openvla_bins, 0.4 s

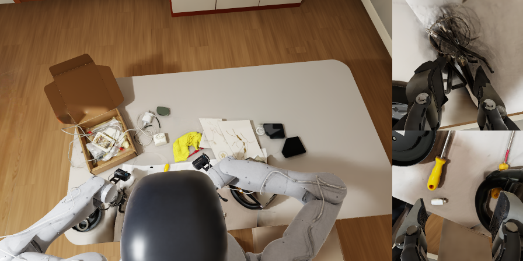R 90 225 1082, -4 35 94, 78 -58 25, 80. L -358 327 1176, 2 42 91, 91 36 -19, 31. Camera 1225, -2 -41 -91

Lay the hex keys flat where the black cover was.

128 128 128 128 128 128 169 169 68 136 127 125 121 0
